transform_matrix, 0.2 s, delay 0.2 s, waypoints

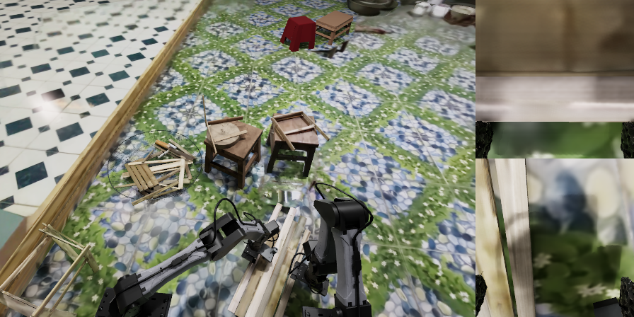R 158 -282 -193, 1 0 -100, -40 -92 0, 94. L 294 -65 -280, 2 3 -100, -92 40 0, 89. Camera -87 15 843, 65 2 -76, 8 -100 3
right matrix: 0.916 -0.401 0.007 0.158 -0.401 -0.916 -0.004 -0.282 0.008 0.001 -1.000 -0.193; gripper: 0.094
left matrix: -0.401 -0.916 0.015 0.294 -0.915 0.402 0.032 -0.065 -0.036 -0.001 -0.999 -0.280; gripper: 0.089

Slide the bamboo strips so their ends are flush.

right matrix: 0.917 -0.398 0.009 0.158 -0.398 -0.917 -0.005 -0.282 0.010 0.001 -1.000 -0.193
left matrix: -0.400 -0.917 0.004 0.290 -0.917 0.400 0.001 -0.079 -0.003 -0.004 -1.000 -0.278
